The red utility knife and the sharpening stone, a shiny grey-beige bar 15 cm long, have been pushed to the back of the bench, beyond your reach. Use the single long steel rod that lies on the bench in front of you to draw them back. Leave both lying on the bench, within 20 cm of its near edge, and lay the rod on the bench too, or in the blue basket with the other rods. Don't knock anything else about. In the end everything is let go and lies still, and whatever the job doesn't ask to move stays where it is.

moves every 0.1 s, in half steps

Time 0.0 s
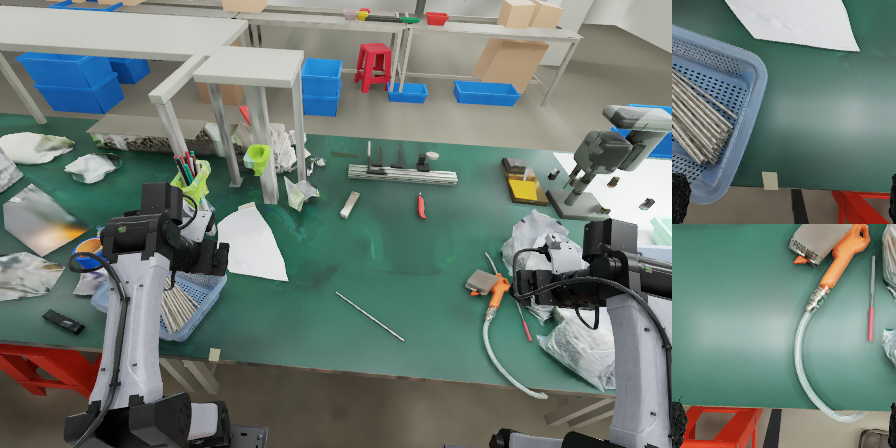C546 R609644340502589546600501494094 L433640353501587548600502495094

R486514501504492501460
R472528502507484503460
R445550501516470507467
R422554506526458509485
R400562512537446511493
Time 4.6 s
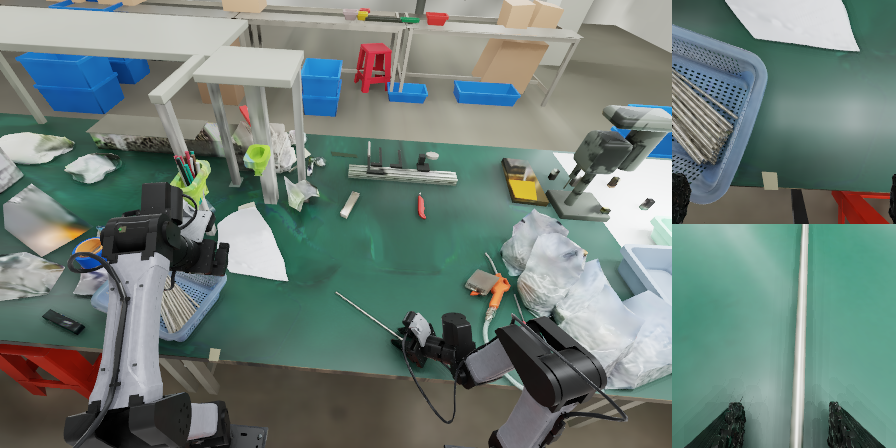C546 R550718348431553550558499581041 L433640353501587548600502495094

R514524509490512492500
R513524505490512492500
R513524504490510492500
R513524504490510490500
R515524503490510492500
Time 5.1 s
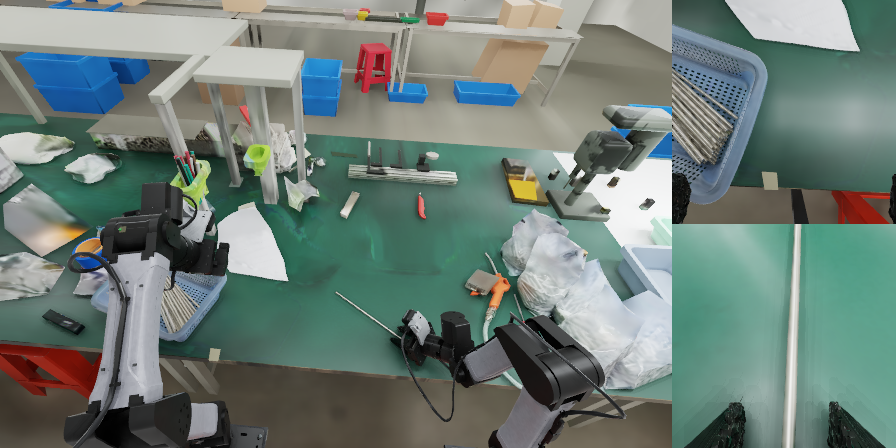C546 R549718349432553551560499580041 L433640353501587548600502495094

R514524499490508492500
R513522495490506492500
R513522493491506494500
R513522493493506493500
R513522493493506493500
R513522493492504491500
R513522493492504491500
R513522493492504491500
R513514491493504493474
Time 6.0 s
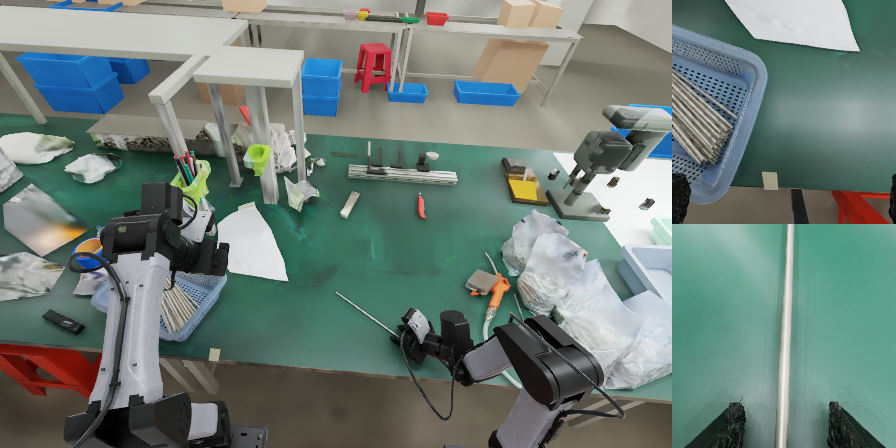C546 R549718350433553551561500580034 L433640353500587548600502495094

R513506491493504493474
R515506493492506491473
R517508494494506491485
R515508493495504493495
R513508493495504495495
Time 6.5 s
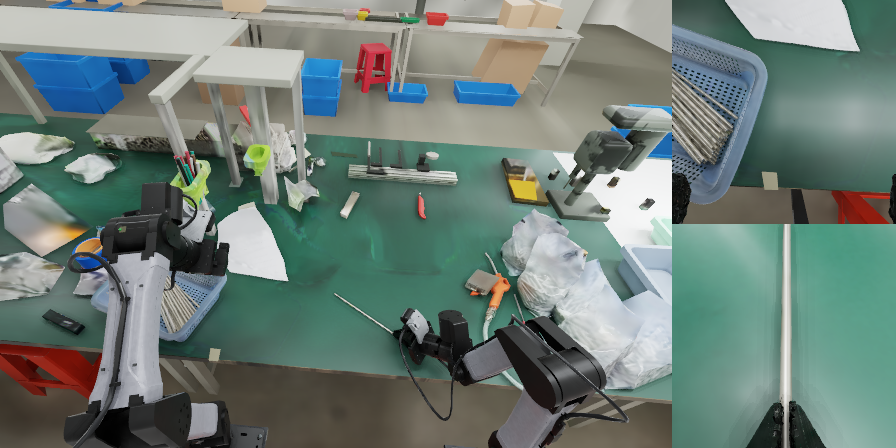C546 R549718350433555551561500579006 L433640353500587548600502495094

R513508493495504495495
R516488501498504498495
R520468506500506502495
R524430520505508507495
R527396535511510514495
R530378567518514517495
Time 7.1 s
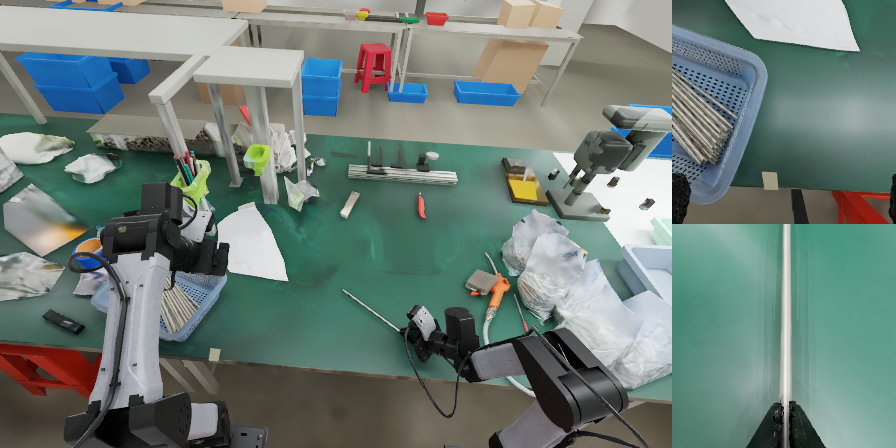C546 R554714352438558554567502574006 L433640353500587548600502495094

R527368595525514522495
R534392620522518520495
R543418634520520516495
R548442645517522513495
R552456649516524511495
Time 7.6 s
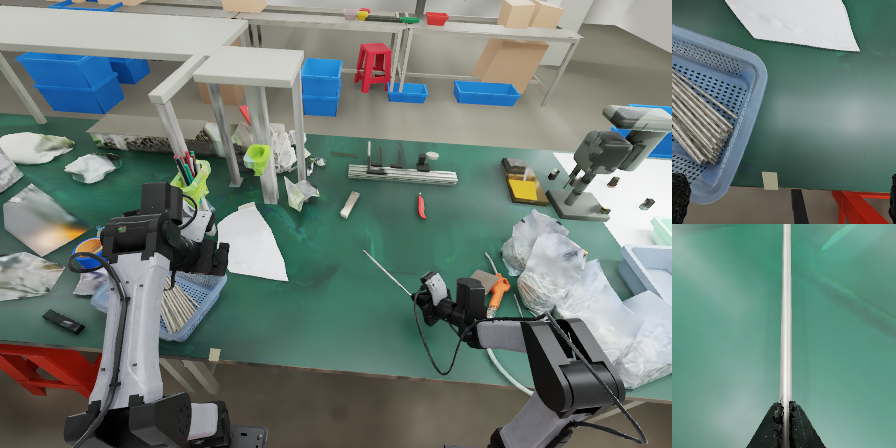C546 R564705376448553567579501561006 L433640353500587548600502495094

R555452650518526511495
R558444656520526508495
R561440659522528508495
R562440659522528508495
R564446654520530508495
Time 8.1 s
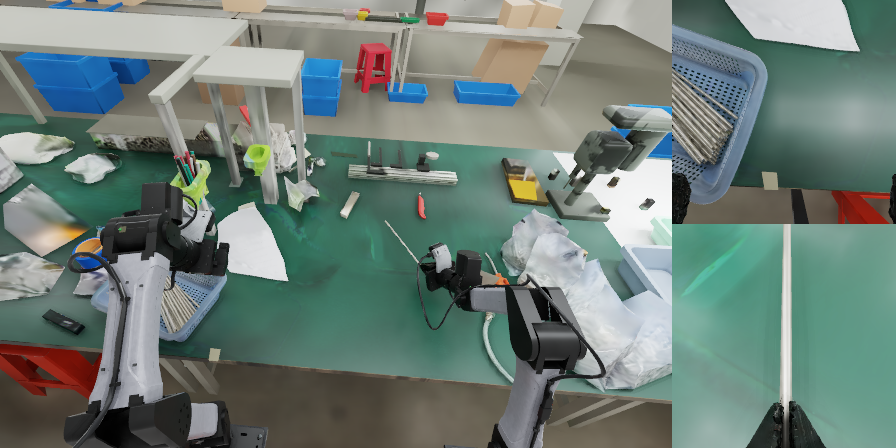C546 R577706405464551578590499543006 L433640353500587548600502495094

R566450654518530507495
R566448654518530507495
R568446656518530507495
R570448653518530507495
R573450651517532505495
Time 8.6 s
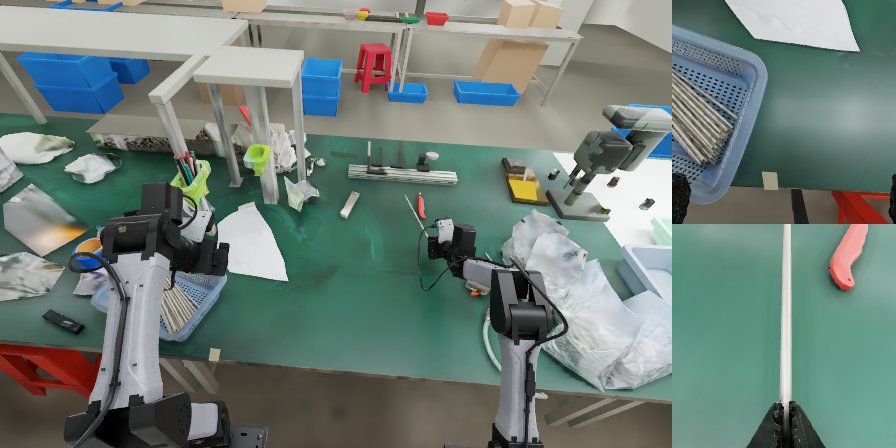C546 R589706436482549585597497522006 L433640353500587548600502495094

R568454635515530505495
R563456622513526505495
R554458597511522506495
R547458580511518506495
R535462554509512506495
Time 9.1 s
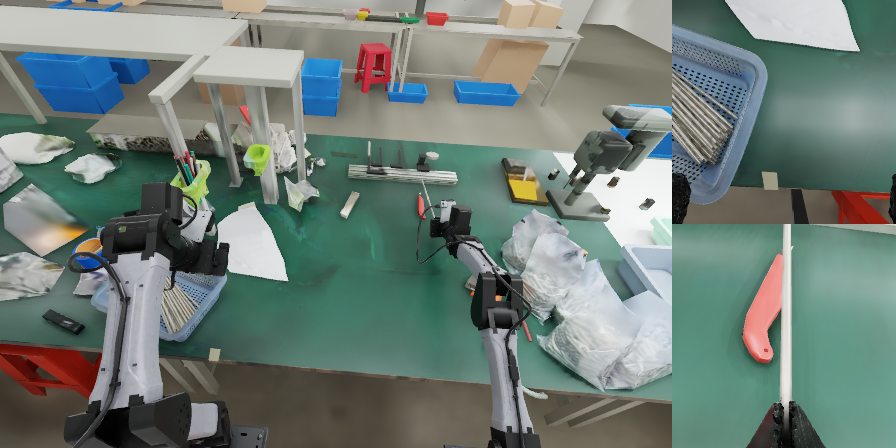C546 R598706458497546589600496505006 L433640353500587548600502495094

R526462540509506506495
R516462521509502506495
R511458514511500506495
R508454511513498505495
R507444515517496505495
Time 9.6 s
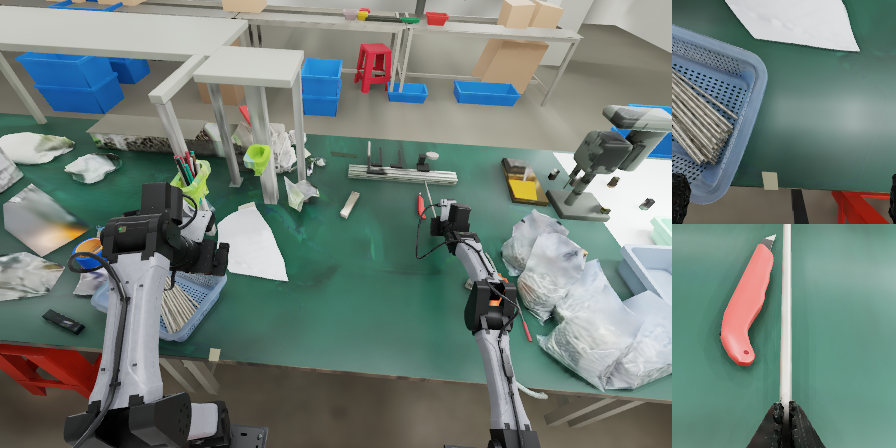C546 R600709460501550586600496501006 L433640353500587548600502495094

R506440517519496504495
R506440517519496504495
R504440518519496504495
R501442516519496504495
R497450515517496503495
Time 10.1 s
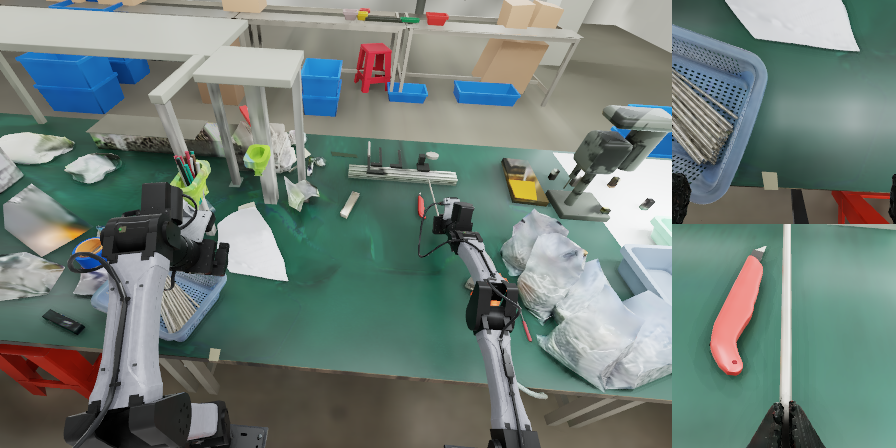C546 R603707461501548588600497500006 L433640353500587548600502495094

R492460512515494501495
R489468508510496500495
R493474505506498501495
R495480503
R496484501
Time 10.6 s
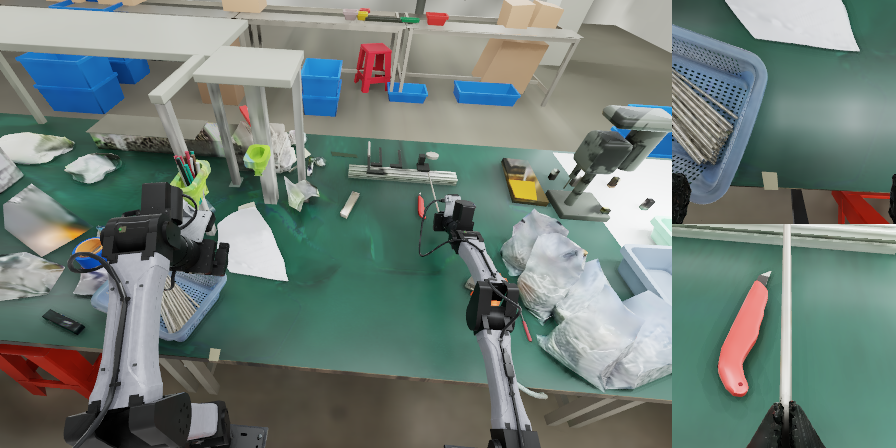C546 R602702462499543591600498502006 L433640353500587548600502495094

R498492498
R499508496
R499508496
R499508496
R499506496
R501508496
R501508496
R501508496
R501506496
R502506498
hold
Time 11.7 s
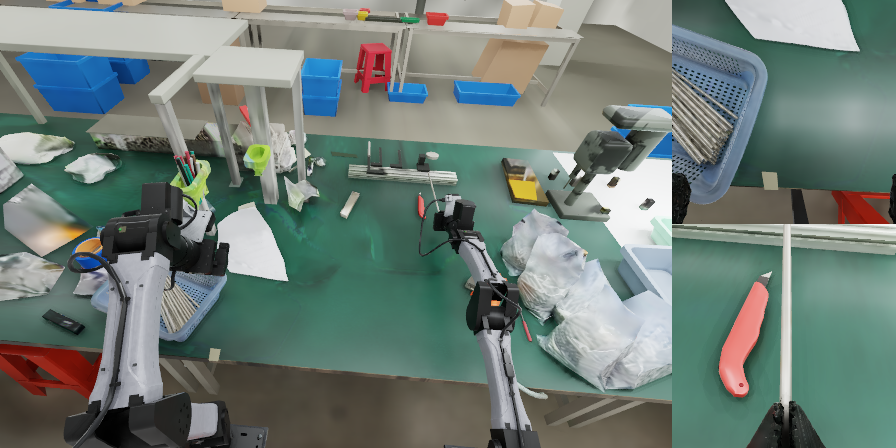C546 R602703462499544590600498502006 L433640353500587548600502495094

R500496500
R500492502
R500492502
R500492502
R497508496498500500495
R494526489492500500495
R494542483486500501495
R496546478484500501495
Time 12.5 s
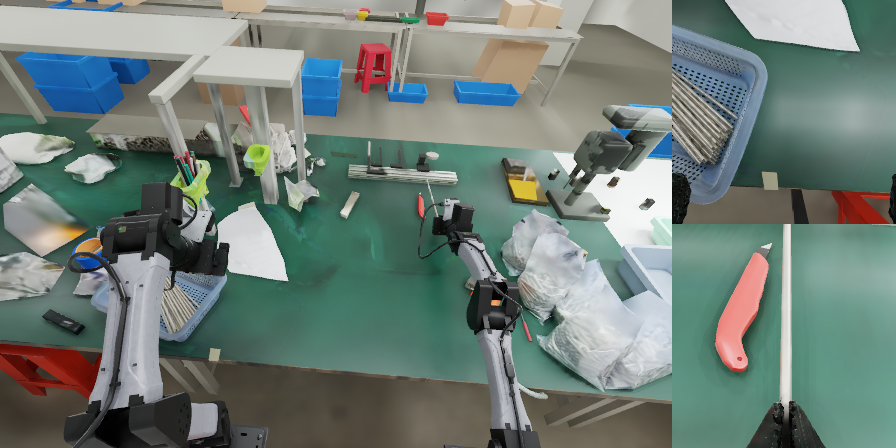C546 R602709460499549587600499502006 L433640353500587548600502495094

R496540478486500501495
R495538476484500499495
R496528478486500501495
R496524478488500500495
R496524478488500500495
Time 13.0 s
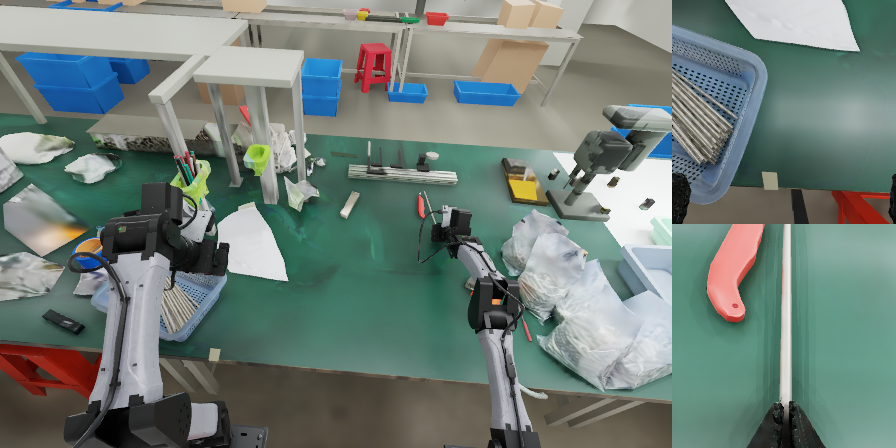C546 R602717456499557582600500502006 L433640353500587548600502495094

R494522483490500500495
R493510487494496499495
R493510487494492499495
R489510486494484499495
R485510485494478499495
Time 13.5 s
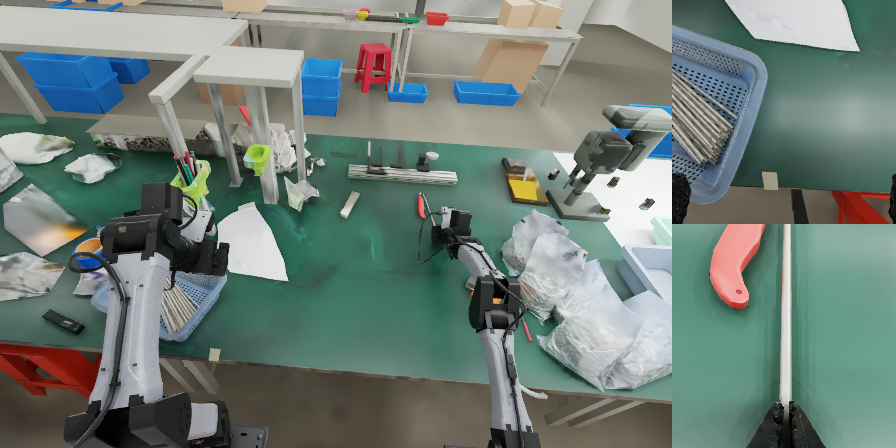C546 R601717455497558581600500503006 L433640353500587548600502495094

R473512479494468499495
R469510476493462497495
R463510469493454497495
R454510464493448497495
R446510456493444497495
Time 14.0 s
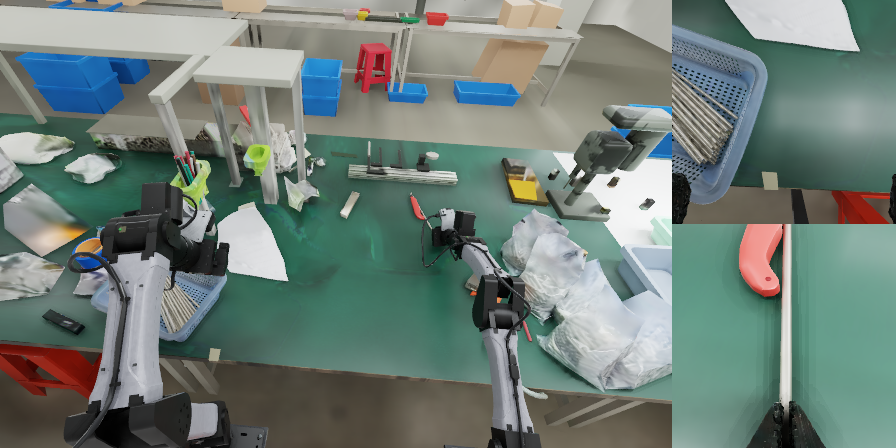C546 R598717451482560578598500522006 L433640353500587548600502495094

R441510451493442497495
R440510445494442499495
R440510443494442499495
R443512438494442499495
R444512434494442499495
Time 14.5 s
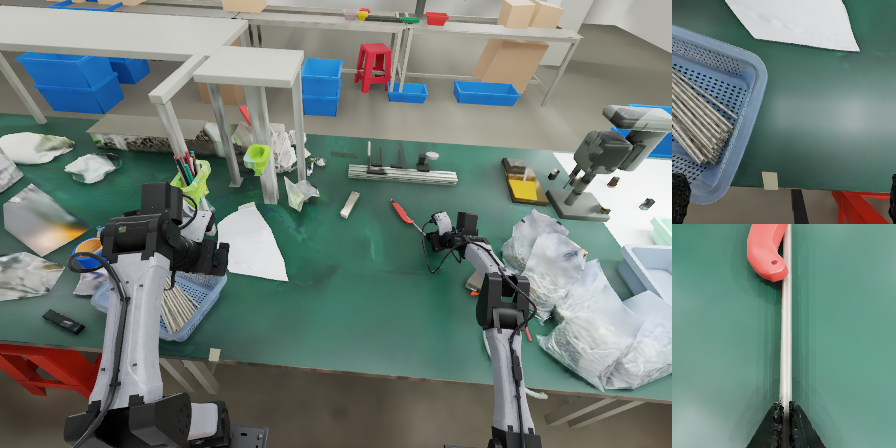C546 R590717444462561570587499549006 L433640353500587548600502495094

R449512429494444501495
R452510424492446502495
R453510420492446502495
R455510417492448502495
R458512413493448504495
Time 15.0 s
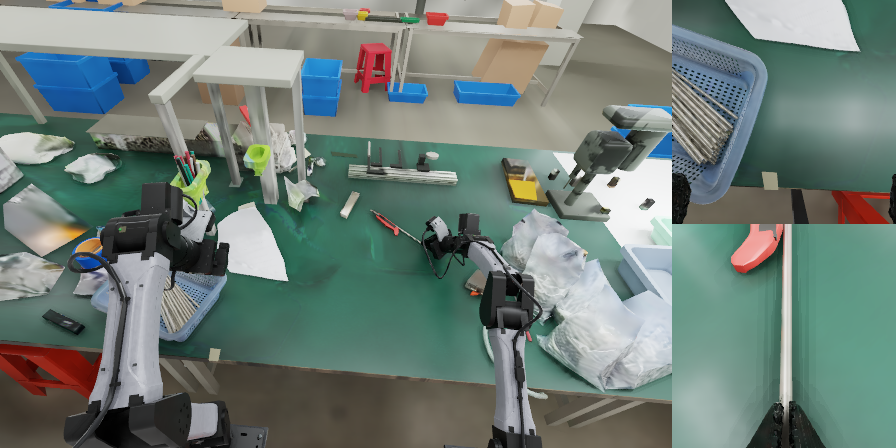C546 R584717435447563557571498570006 L433640353500587548600502495094

R461514410493450504495
R465514407493450504495
R467512405491452504495
R470512400489452506495
R471514396489454506495
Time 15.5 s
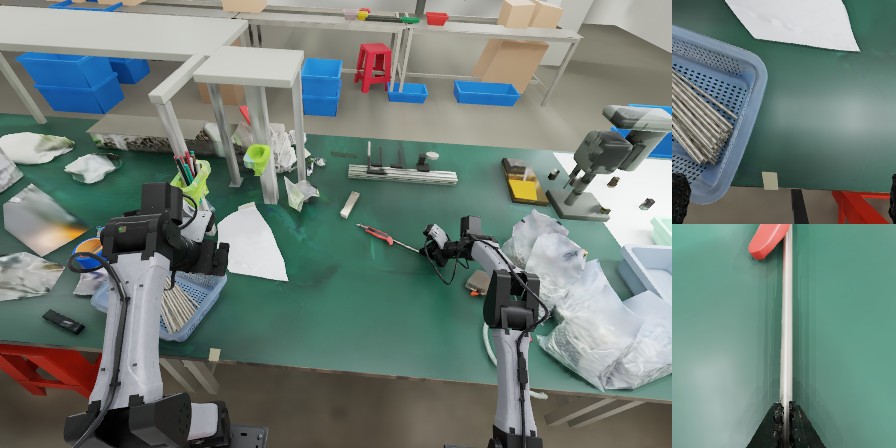C546 R581716424437564543553495585006 L433640353500587548600502495094

R474514391487454509495
R476512389487456509495
R480512388487456509495
R481512385485456509495
R481512387485458509495
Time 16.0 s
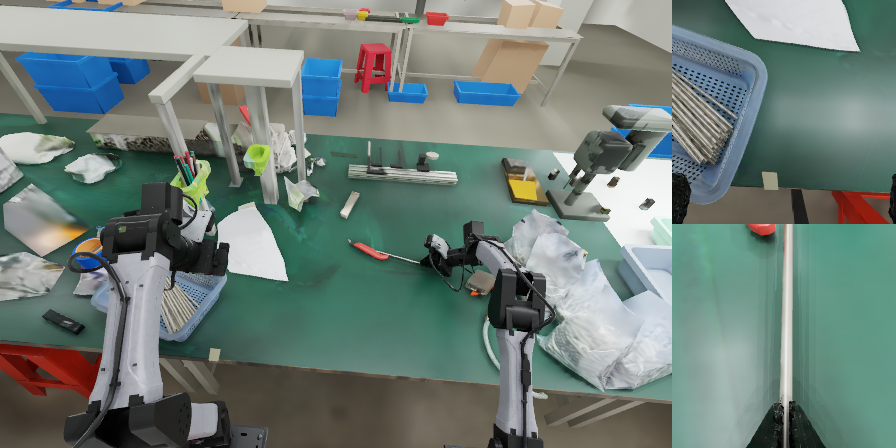C546 R580717412430565529532494594006 L433640353500587548600502495094

R481510384485458509495
R479510376484462509495
R478508370484466509495
R477508354484472509495
R479506343483478507495
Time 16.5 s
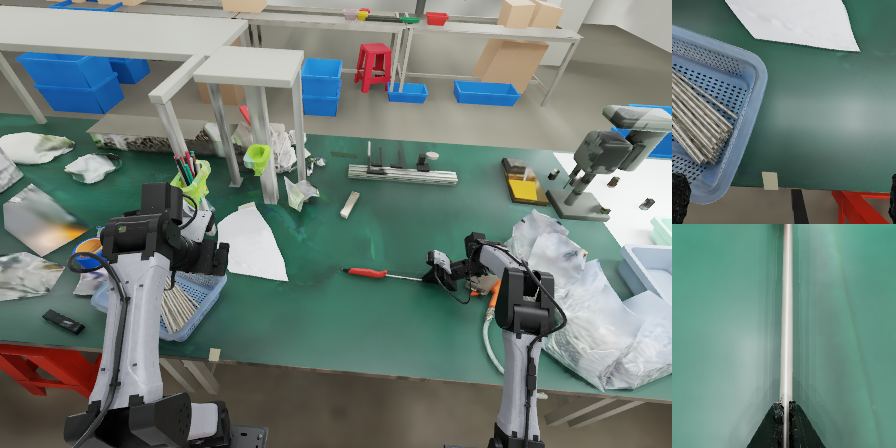C546 R579717393426566513515497599006 L433640353500587548600502495094

R482504338487484507495
R484502350495488505495
R488502358499492504495
R489504362501494506495
R489506362501494506495
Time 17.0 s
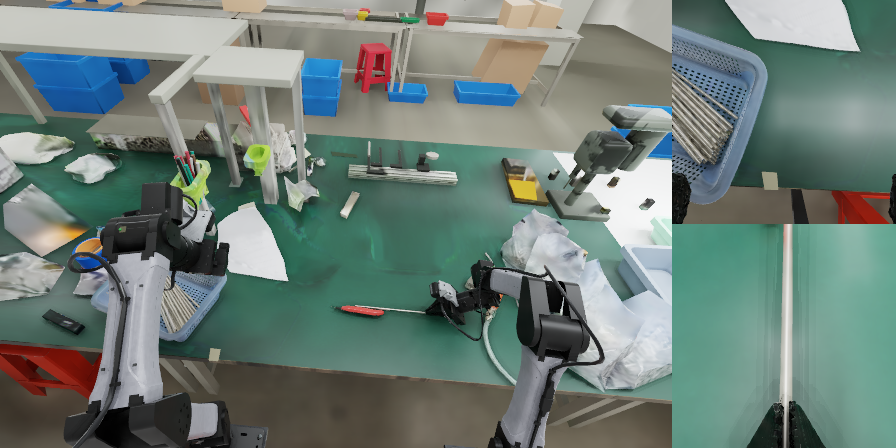C546 R576716364426566508510500599006 L433640353500587548600502495094

R488508360499494504495
R488510368497496505495
R488510378495496505495
R489508402495496505495
R490508418493496505495
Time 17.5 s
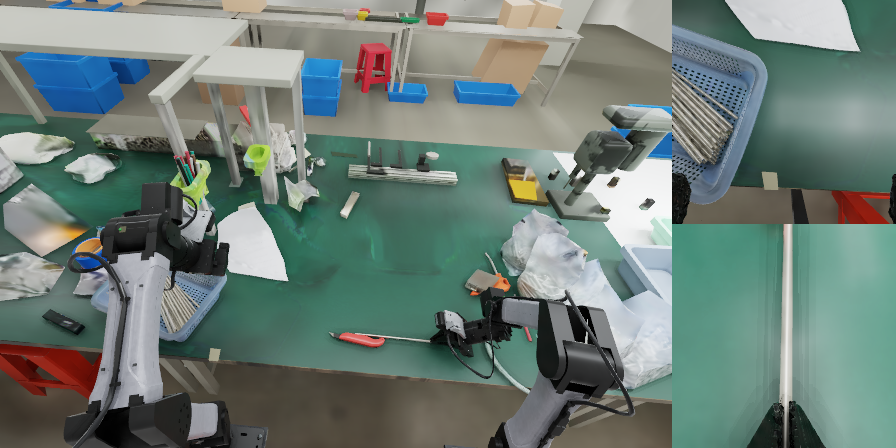C546 R575716343426567509510497599006 L433640353500587548600502495094

R491510467493496507495
R495514503491496508495
R497514547489496508495
R499516578487496509495
R497520564483498507495
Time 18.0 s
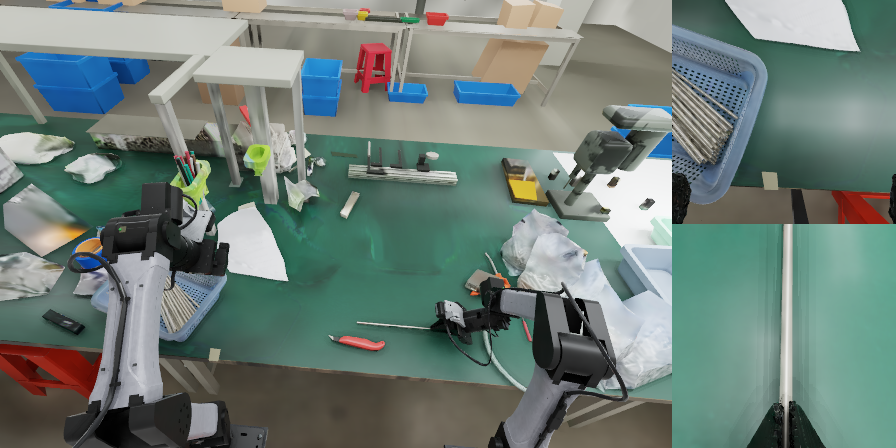C546 R578716356427567514509489599006 L433640353500587548600502495094

R490524531477498507495
R483526485471498508495
R481528465469498508495
R481526455467498511495
R481526457469498510495
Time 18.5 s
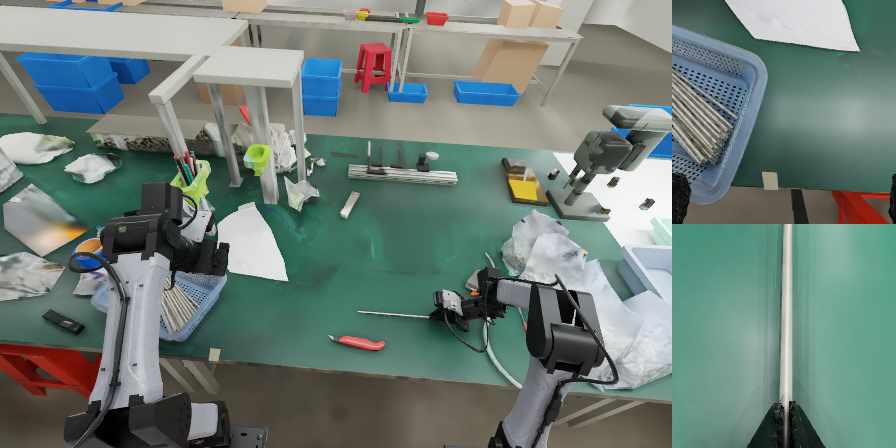C546 R578716363428567515509487599006 L433640353500587548600502495094

R481526457469498510495
R481524457469498510495
R483522458473498507495
R488516462478498504495
R492510469484498501495
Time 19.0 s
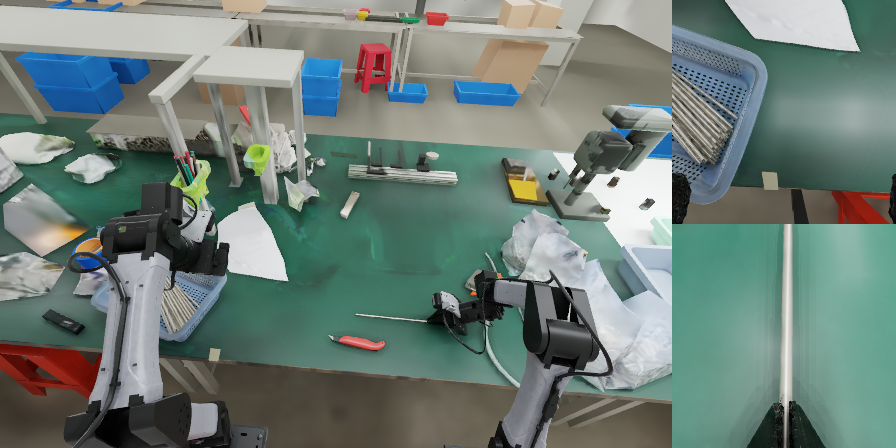C546 R576718360425565510509496599006 L433640353500587548600502495094

R495508476488498500495
R499508484492500500495
R502506489
R502506491
R503506493
R503506493
R503506493
R503506493
R503506493
R503506493
R503506493
R503506493
R503506493
R503506493
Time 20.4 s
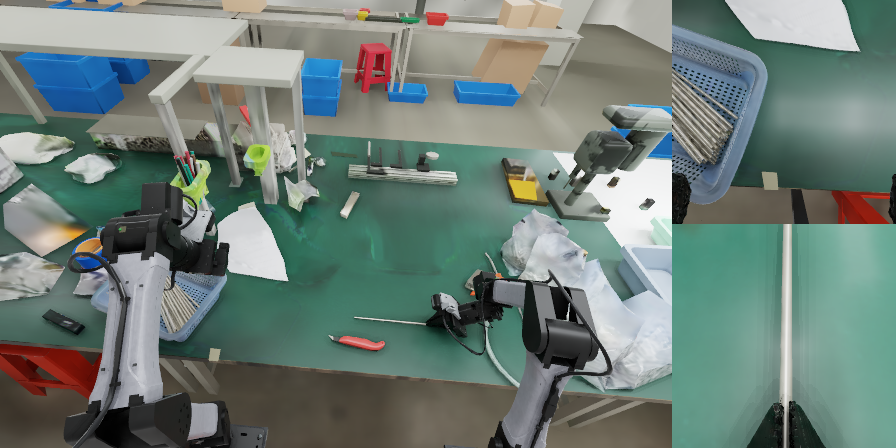C546 R576718358424565507509499600006 L433640353500587548600502495094

R503506493498500498535 L517510503502510498460
R503506493498500498535 L534520505503518495460
R503506495498500498523 L563540510506536491466
R504504499 L590546512514550487485
R509486502 L613550516521564484493
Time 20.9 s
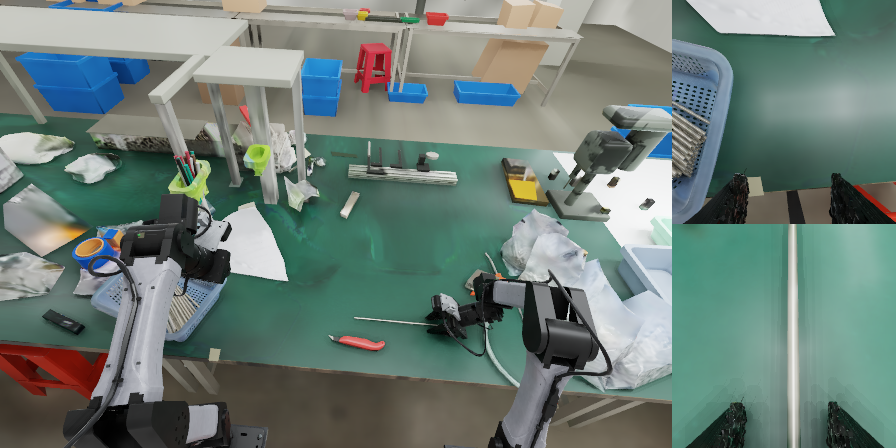C546 R575718357424564506509501600040 L441650354511589545598498480040

R513470502 L625550522527572480500
R521434502 L632552529530578478500
R527400505 L637552532530580476500
R545366511508506498500 L639548531531580473500
R555334522518512500500 L641548533531582473500
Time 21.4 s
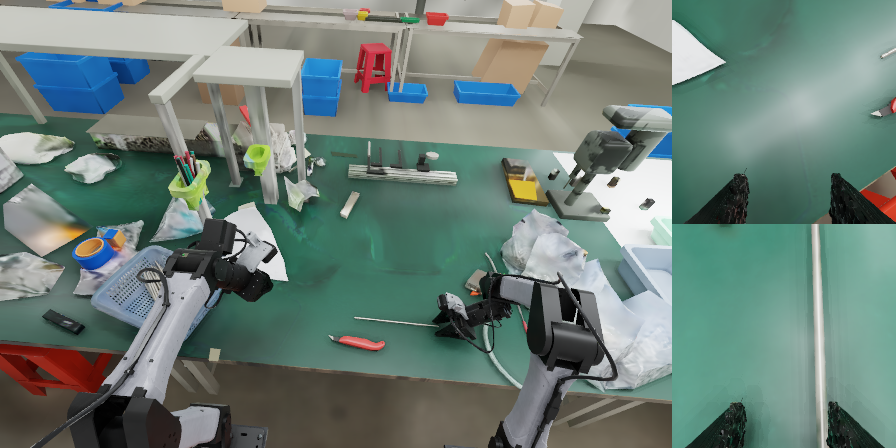C546 R580711353426567500510510599040 L465665356543581540578490438040

R571326518523522502500 L639558533529582474500
R579334509521530504500 L637568532527580472500
R578354501517532505500 L631574525527578472500
R574366502517532503500 L629576521527576472500
R558380507519526502500 L624586518527574472500
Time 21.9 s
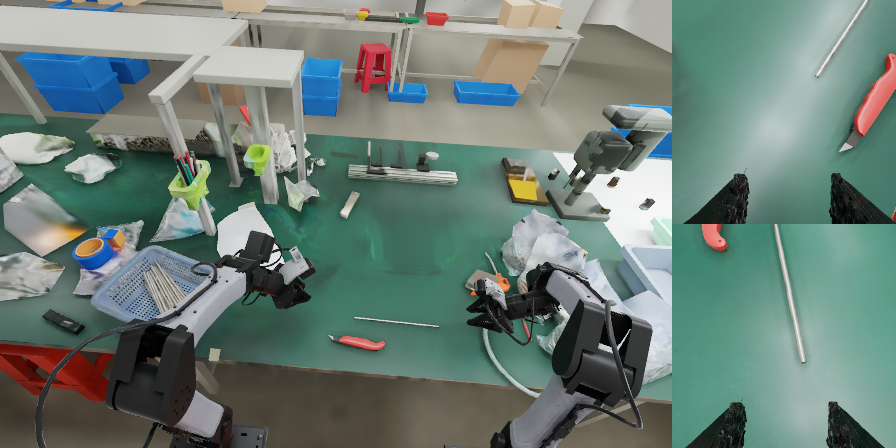C546 R597691351428568515529510595040 L488684361567571521540489409040

R549390509521522502500 L620594517525570473500
R531406512522516500500 L604592512523564473500
R521418514522512500500 L593584508522558475500
R512428520524508499500 L577560507520548476500
R509432523524506497500 L569540509520542478500
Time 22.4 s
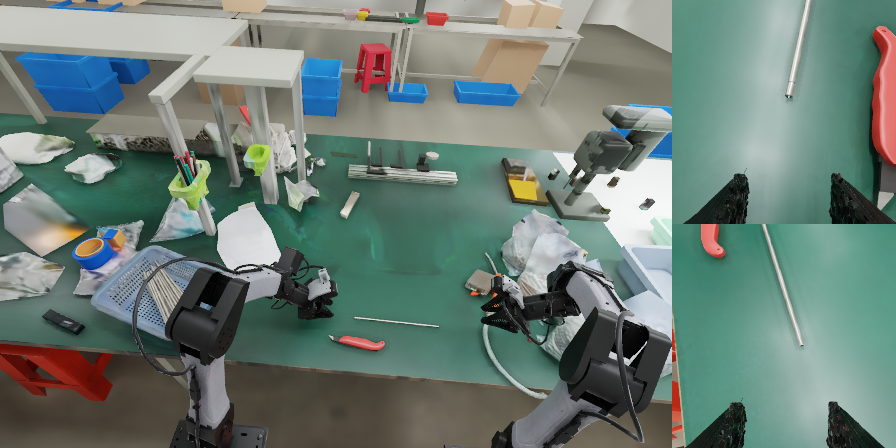C546 R602685349429568520537512592040 L504707363577564500506492401040

R507436525526504497500 L555514511518532480500
R506436527526504497500 L543502510515524483500
R506438527528504496500 L529494502507518486500
R506438527528504496500 L520492500504512487500
R505446524524504499500 L516492497500510490500
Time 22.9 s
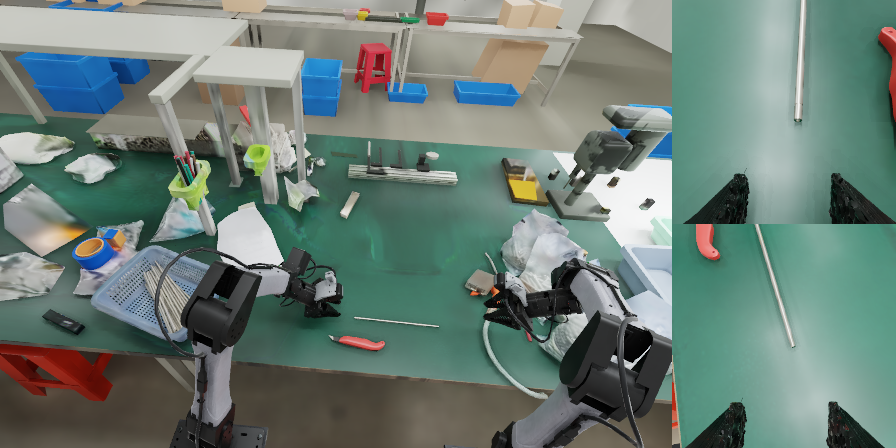C546 R603681350431568524537505593040 L509709365579561497496500400040

R502462518519504502500 L515494493498508490500
R498484513509502504500 L513496493498508492500
R497496507 L513496493498508492500
R499500506 L511496494499506494500
R499502504 L507496495497504496500
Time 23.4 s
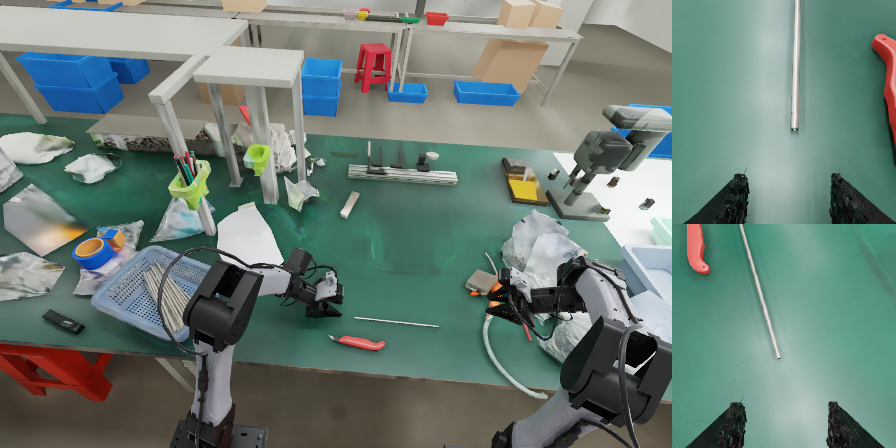C546 R602677352430566528538501592040 L510709365581558495494500400040

R501502504 L504498497
R501504504
R501504504 L499502496
R500504502 L497504496
R502504502 L497504496
R502504502 L497504496
R502504502 L497504496
R502504502
R502504502 L513508495
R502504502 L527512493
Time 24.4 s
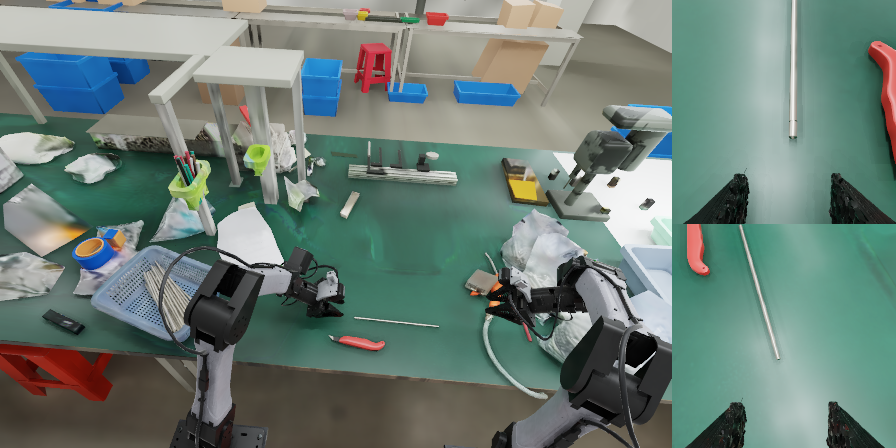C546 R602677352430565529539501592040 L511708364582557493492499400040

R500504502 L547520489500502500500
R502504502 L561526490
R502504502 L563532498
R502504502 L562536504504494501500
L544536514504492501500
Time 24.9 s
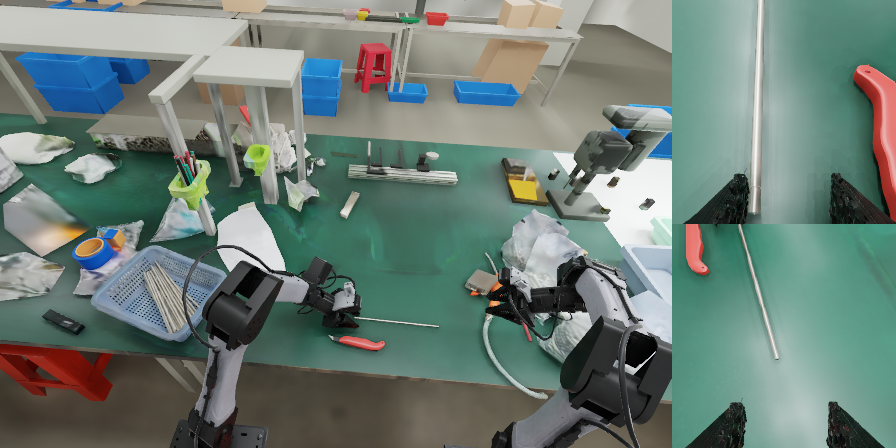C546 R603677352430566529539501592040 L523715358581557487486497401040

L531534520506490501500
L519526523506490501500
L514524520504490501500
L507524515503490504500
L503522514501490506500
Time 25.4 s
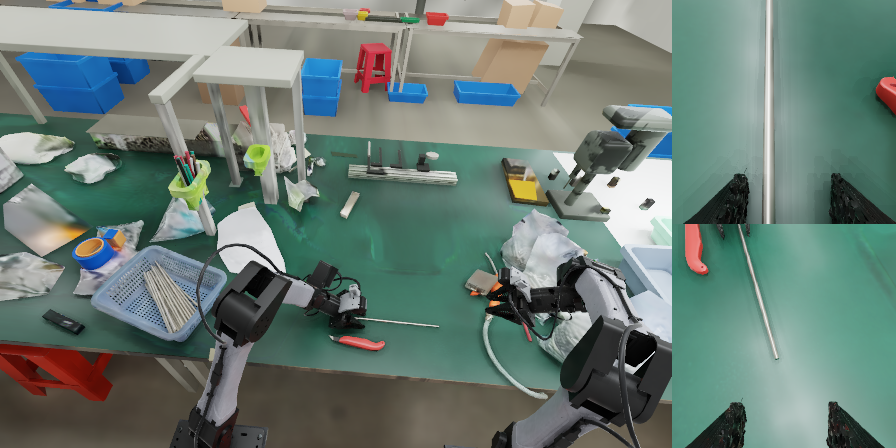C546 R603678352430566529539501592040 L527716360583555489487500401040

L498524511500490508500
L496524509500492508500
L496522509500492508500
L496522509500492508500
L493522507498492509500
